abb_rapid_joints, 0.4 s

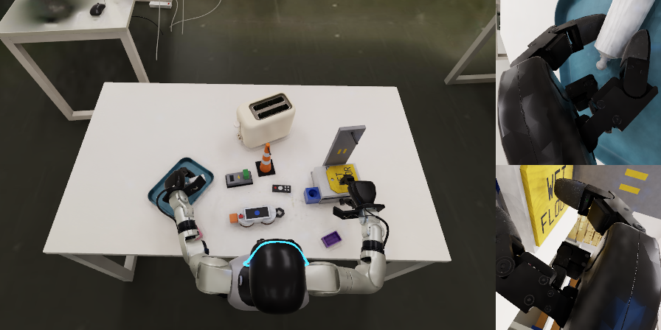R joints 1 -59 -1 15 -28 -17 -3, 329 -297 79, 43 14 -89, 86 24 45, 50, tips 2 54 133, 0 114 129, -40 45 61. L joints -20 24 15 28 39 11 -15, 388 265 23, 36 -52 -78, -90 -40 -15, 27, tips -3 -70 130, -3 -102 133, -41 -42 56. Camera -120 48 1046, 50 1 -87, 1 -100 0
T_ROB_R: MoveAbsJ [1.2,-59.3,-0.7,15.1,-27.9,-17.1,-3.2], vmax, fine, tool0;
T_ROB_R: g_MoveTo 49.9;
T_ROB_R: Set_thumb [2.4,54.1,132.9];
T_ROB_R: Set_index [0.3,114.0,128.7];
T_ROB_R: Set_middle [-40.2,44.5,60.9];
T_ROB_L: MoveAbsJ [-20.0,23.5,15.0,28.3,39.1,10.8,-14.6], vmax, fine, tool0;
T_ROB_L: g_MoveTo 27.3;
T_ROB_L: Set_thumb [-2.7,-69.8,130.3];
T_ROB_L: Set_index [-3.3,-102.4,133.3];
T_ROB_L: Set_middle [-40.8,-41.9,55.7];

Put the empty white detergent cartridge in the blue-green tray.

T_ROB_R: MoveAbsJ [2.0,-60.2,-2.0,14.9,-27.8,-15.9,-3.5], vmax, fine, tool0;
T_ROB_R: g_MoveTo 56.1;
T_ROB_R: Set_thumb [2.5,54.5,132.8];
T_ROB_R: Set_index [0.4,113.7,128.7];
T_ROB_L: MoveAbsJ [-20.3,23.4,14.2,27.7,39.0,10.6,-15.0], vmax, fine, tool0;
T_ROB_L: g_MoveTo 0.0;
T_ROB_L: Set_index [-3.3,-102.6,133.3];
